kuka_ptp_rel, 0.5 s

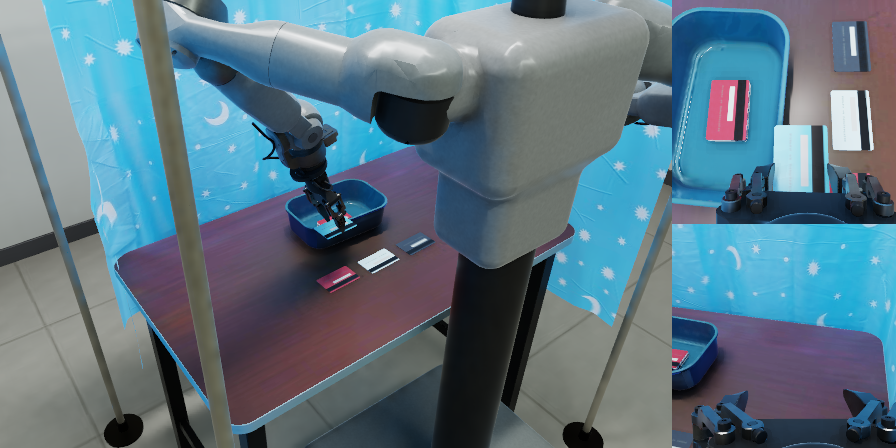R joints 43 -62 -106 138 41 -19 -17, 297 -333 221, 79 22 -58, 27 -96 0, 89. L joints -42 -54 111 -108 -66 25 13, 370 84 100, 3 -34 -94, -100 -6 0, 53. Camera -535 718 865, 67 -47 -57, -58 -82 0

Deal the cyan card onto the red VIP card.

L: PTP_REL {A1 8.27, A2 3.31, A3 5.71, A4 -0.95, A5 6.53, A6 -4.90, A7 -8.15}
L: GRIP(45.6)
